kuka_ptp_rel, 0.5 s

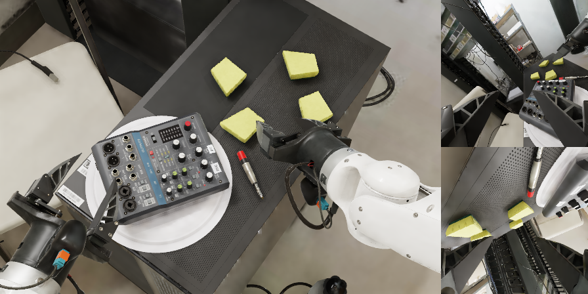R joints -63 -40 23 -86 -96 9 14, 519 -177 89, 82 30 -48, -11 92 38, 78. L joints 111 -83 -96 -109 26 -15 -32, 432 129 202, 84 -52 -17, -51 -64 -58, 59. Camera 111 16 902, 42 -9 -90, -21 -98 0

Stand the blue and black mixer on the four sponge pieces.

R: PTP_REL {A1 0.08, A2 -1.84, A3 2.34, A4 -3.30, A5 9.98, A6 -5.57, A7 -0.52}
R: GRIP(79.4)
L: PTP_REL {A1 -0.27, A2 4.86, A3 3.37, A4 1.30, A5 18.29, A6 -4.35, A7 6.29}
L: GRIP(59.0)
